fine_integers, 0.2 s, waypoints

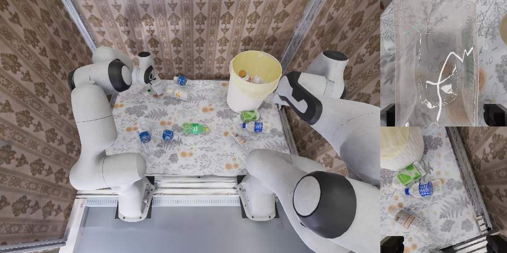R 272 -431 309, -2 -1 -100, -34 -94 2, 78. L 653 275 35, -3 0 -100, -80 -60 3, 76. Camera -169 6 952, 49 2 -87, 0 -100 -3
27229,-43119,30917,30786,-5410,-318,7800,65350,27459,3502,27889,-14050,-417,7597

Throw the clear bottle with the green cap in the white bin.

27244,-43165,30940,30780,-5429,-319,7800,66127,27761,2709,27864,-14472,-113,7786
